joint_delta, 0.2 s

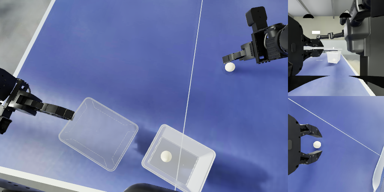R joints -92 -31 100 -55 -95 58 1, 644 -218 66, 31 15 -94, 44 -90 0, 64. L joints 5 85 -11 -92 -96 -70 87, 246 308 179, -4 -100 0, -1 0 -100, 9. Camera 148 47 752, 34 8 -94, 22 -98 0

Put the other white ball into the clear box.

R502498500498500499499501 L500500500500500500500491
